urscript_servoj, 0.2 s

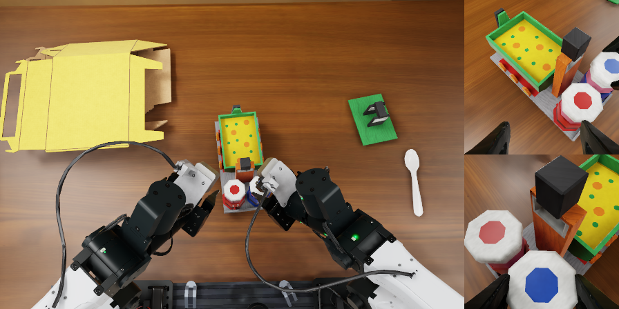R joints 38 55 26 -11 -9 -9, 213 -45 127, 49 59 -65, 77 -64 0, 44. L joints -41 45 33 -28 -4 -2, 205 76 176, 60 -48 -64, -63 -78 -2, 52. Camera 28 21 917, 31 0 -95, -1 -100 0
servoj([0.6602, 0.9575, 0.4459, -0.1887, -0.1525, -0.1537]) # right
rq_move(137) # right
servoj([-0.7171, 0.7848, 0.5779, -0.4896, -0.0629, -0.0289]) # left
rq_move(118) # left

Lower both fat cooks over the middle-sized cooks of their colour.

servoj([0.6571, 0.9728, 0.4318, -0.1599, -0.1621, -0.1591]) # right
rq_move(166) # right
rq_move(120) # left
